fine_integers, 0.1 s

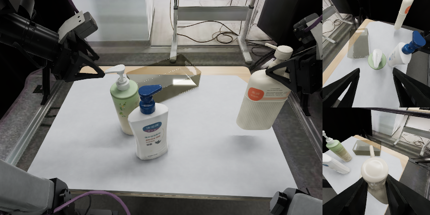R 285 -240 266, 67 52 -53, 60 -80 -2, 35. L 294 177 271, 30 -67 -68, -91 -41 0, 68. Camera -77 -2 543, 66 5 -75, 4 -100 -3
28504,-24034,26643,-23739,-7815,-13058,3456,29421,17708,27057,21344,-13787,9237,6770

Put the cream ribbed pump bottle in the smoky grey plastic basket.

28441,-23353,30527,-22990,-8051,-13587,0,29421,17706,27058,21319,-13775,9255,6626
